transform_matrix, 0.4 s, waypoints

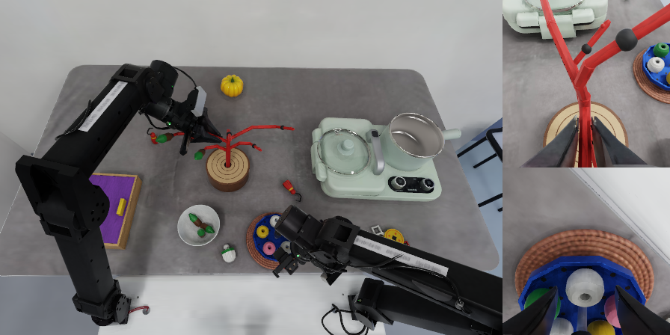R 138 -124 61, 15 13 -98, -67 74 -1, 45. L 385 66 197, -8 -77 -64, -99 11 0, 8. Camera 0 6 770, 46 -4 -89, -1 -100 4
right matrix: -0.729 -0.668 0.149 0.138 -0.656 0.744 0.126 -0.124 -0.195 -0.006 -0.981 0.061; gripper: 0.045
left matrix: -0.068 -0.994 -0.085 0.385 -0.633 0.109 -0.766 0.066 0.771 0.002 -0.637 0.197; gripper: 0.008

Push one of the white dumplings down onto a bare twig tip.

right matrix: -0.733 -0.661 0.162 0.143 -0.648 0.750 0.130 -0.122 -0.207 -0.010 -0.978 0.050
left matrix: -0.058 -0.994 -0.090 0.385 -0.666 0.106 -0.738 0.068 0.743 0.017 -0.669 0.189; gripper: 0.000
